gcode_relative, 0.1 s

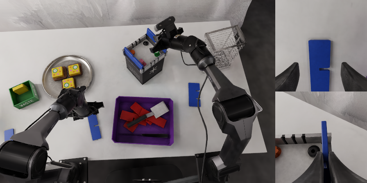R 528 -88 221, 65 49 -59, 60 -80 1, 8. L 237 232 76, 1 0 -100, 26 -97 1, 56. Camera -2 0 906, 38 1 -93, -4 -100 -2

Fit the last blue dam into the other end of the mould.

T1 G91 G1 X1.0 Y1.7 Z1.8 A0.1 B-0.2 C-0.1 S0.0
T2 G91 G1 X-0.1 Y0.1 Z-5.7 A0.0 B0.0 C0.3 S56.5
